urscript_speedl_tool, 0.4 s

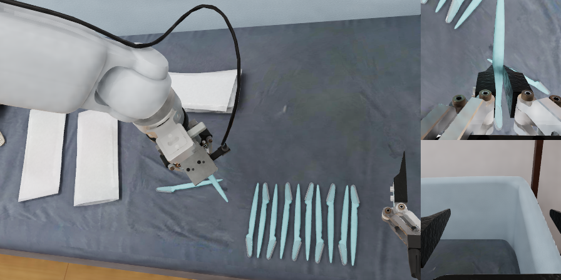R 111 485 208, 14 -3 99, 99 3 -14, 97. L -244 741 343, 2 100 -1, -86 1 -52, 10. Camera 858, -27 84 46, 95 30 0

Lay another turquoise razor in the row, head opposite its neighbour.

speedl(in_tool([0.000, 0.000, 0.000, 0.00, 0.00, 0.00]), a=5) # right
rq_move(0) # right
speedl(in_tool([0.043, -0.016, -0.004, 0.02, 0.04, 0.86]), a=5) # left
rq_move(255) # left
